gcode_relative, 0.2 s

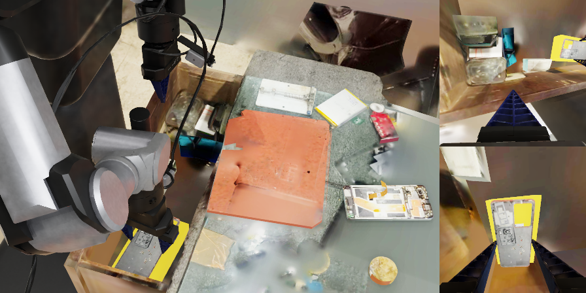R 113 -131 -129, 0 0 -100, 99 -12 0, 73. L 40 176 -38, 13 -26 -96, -4 -96 26, 0. Camera 412 -604 869, -18 59 -78, 96 29 0

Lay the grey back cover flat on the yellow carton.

T1 G91 G1 X1.2 Y0.3 Z-4.3 A0.0 B0.0 C0.0 S62.9
